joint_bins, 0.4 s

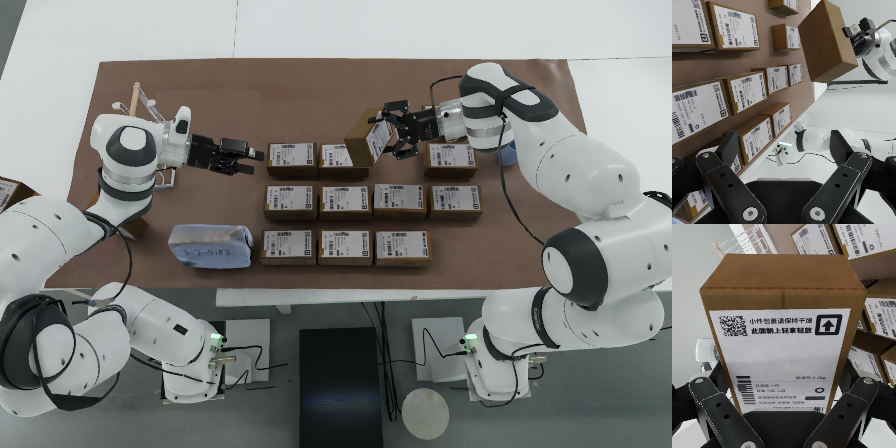R joints -11 -8 23 -135 84 112 -8, 453 -76 234, -1 94 -34, -46 -30 -83, 85. L joints -29 -33 22 -152 -60 115 31, 369 201 249, 0 -90 -44, -11 -43 89, 88. Camera -140 10 1135, 37 1 -93, -1 -100 -1

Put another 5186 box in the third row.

131 138 132 142 108 145 165 129 144 124 133 133 162 114 125 255
